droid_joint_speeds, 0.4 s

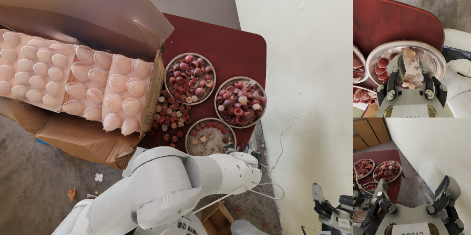R joints -80 -58 121 -130 -35 -8 79, 456 -350 297, 92 25 -29, 25 -97 -2, 126. L joints 160 105 -141 -79 -37 2 -43, 357 -122 37, 5 -16 -99, -94 -35 0, 37. Camera 389 200 704, -3 -2 -100, 53 -85 0

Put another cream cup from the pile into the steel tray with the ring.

[0.00, 0.00, 0.00, 0.00, 0.00, 0.00, 0.00, 0.00, -0.13, -0.08, -0.07, -0.09, -0.04, -0.01, -0.07, 0.71]
